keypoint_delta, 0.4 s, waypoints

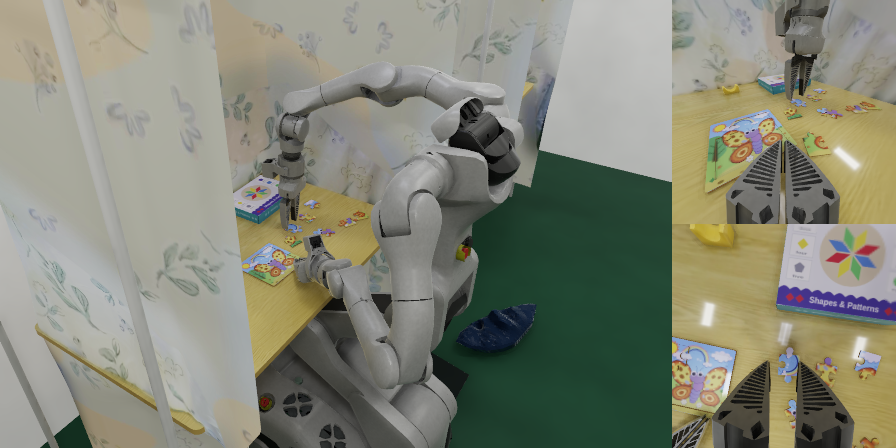R -151 1024 1518, -6 100 2, 42 1 91, 48. L -109 1041 1322, -36 49 79, 91 0 41, 4. Camera 1061, 0 56 83, 100 0 0

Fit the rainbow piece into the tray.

R508498507498501499507500505 L500500500504500502496499498
